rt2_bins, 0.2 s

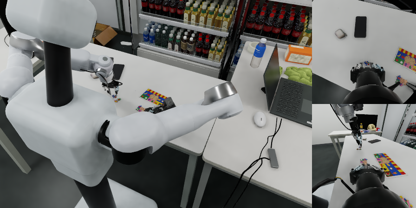R 471 5 9, 21 84 -49, 97 -24 0, 10. L 488 231 22, 24 10 -97, 38 -92 -1, 35. Camera -308 -466 978, 62 32 -71, 46 -89 0

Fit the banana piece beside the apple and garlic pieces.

0 128 128 128 128 128 128 227 128 128 125 128 128 128 153
